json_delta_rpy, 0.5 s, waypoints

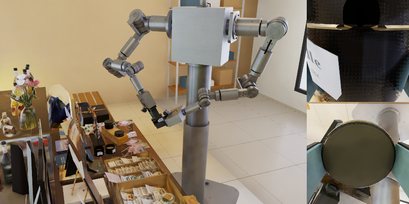R 259 -156 297, -10 51 -86, -71 -64 -30, 64. L 255 -133 257, 17 -84 -51, -98 -20 0, 63. Base. Camera 1574 505 916, -84 -43 -34, -46 89 0

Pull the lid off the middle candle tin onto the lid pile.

{"right": {"position": {"x": 0.4, "y": -13.5, "z": 24.5}, "rotation": {"roll": 0.2, "pitch": 0.3, "yaw": 0.3}, "grip": 0.65}, "left": {"position": {"x": -1.7, "y": 0.5, "z": -1.5}, "rotation": {"roll": 0.2, "pitch": 0.1, "yaw": -0.1}, "grip": 0.66}}
